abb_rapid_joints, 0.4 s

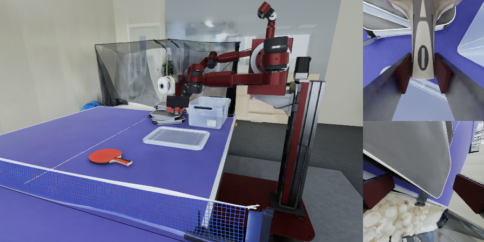R joints -10 82 -132 -34 108 -63 -16, 716 -492 148, 50 54 -68, 54 43 73, 92. L joints 5 113 19 -38 -100 55 5, 580 -106 108, 19 -30 -93, -90 -42 -5, 30. Camera 89 1238 482, 31 -91 -29, -95 -32 0
T_ROB_R: MoveAbsJ [-10.0,82.4,-131.9,-34.3,108.5,-63.4,-15.6], vmax, fine, tool0;
T_ROB_R: g_MoveTo 92.0;
T_ROB_L: MoveAbsJ [5.0,113.0,19.3,-37.5,-99.9,54.5,4.9], vmax, fine, tool0;
T_ROB_L: g_MoveTo 29.9;

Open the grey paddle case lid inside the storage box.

T_ROB_R: MoveAbsJ [-8.9,81.0,-131.0,-33.4,108.4,-67.2,-16.3], vmax, fine, tool0;
T_ROB_L: MoveAbsJ [4.2,110.5,19.4,-42.5,-98.3,53.4,1.7], vmax, fine, tool0;
T_ROB_L: g_MoveTo 0.0;
